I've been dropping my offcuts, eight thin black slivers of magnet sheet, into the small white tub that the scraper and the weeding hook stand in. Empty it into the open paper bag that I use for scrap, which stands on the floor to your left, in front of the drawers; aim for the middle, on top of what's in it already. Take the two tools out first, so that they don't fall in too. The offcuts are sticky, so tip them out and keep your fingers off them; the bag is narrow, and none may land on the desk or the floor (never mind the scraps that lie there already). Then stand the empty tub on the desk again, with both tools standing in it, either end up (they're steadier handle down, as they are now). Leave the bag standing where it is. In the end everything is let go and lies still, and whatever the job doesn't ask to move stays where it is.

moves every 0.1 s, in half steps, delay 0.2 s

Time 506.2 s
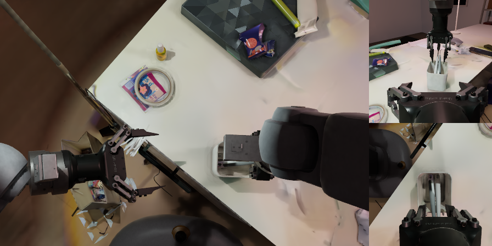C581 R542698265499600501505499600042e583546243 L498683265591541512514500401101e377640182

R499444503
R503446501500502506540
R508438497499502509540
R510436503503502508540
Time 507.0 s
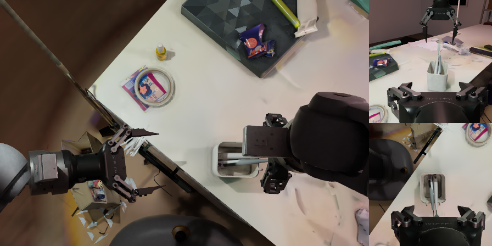C581 R543678265493600501506500600097e590533230 L498683265591540513514500401101e377640182

R506476498501500502500
R503480497
R504484499499500504500
R504486499
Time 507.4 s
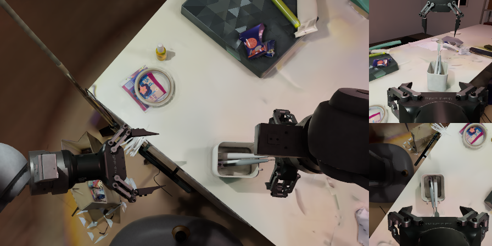C581 R544673265490600501507499600101e591529225 L498683265591540513514500401101e377640182

R504488499e495488487
R502488499501502502500e493486487
R503488497
R503492497
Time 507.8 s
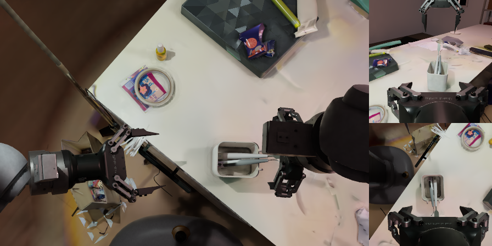C581 R545670265488599501508500600101e592528222 L498683265591540513514500401101e377640182

R501496497
hold
hold
hold
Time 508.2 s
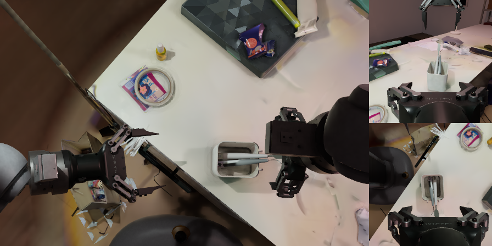C581 R545669265488599502508499600101e592526221 L498683265591540513514500401101e377640182

hold
hold
hold
hold
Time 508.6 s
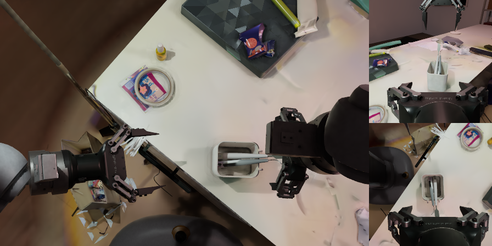C581 R545669265488599502508499600101e592526221 L498683265591540513514500401101e377640182

hold
hold
hold
hold
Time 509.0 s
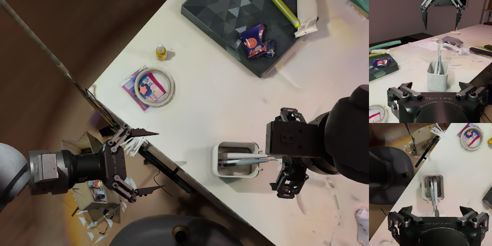C581 R545669265488599501508500600101e592526221 L498683265591540513514500401101e377640182

hold
hold
hold
hold
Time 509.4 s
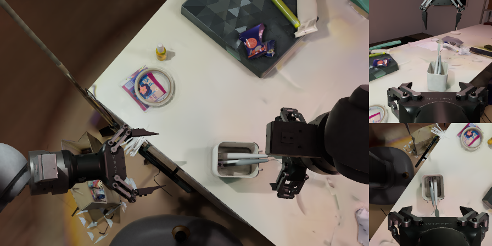C581 R545669265488599501508500600101e592526221 L498683265591540513514500401101e377640182

done
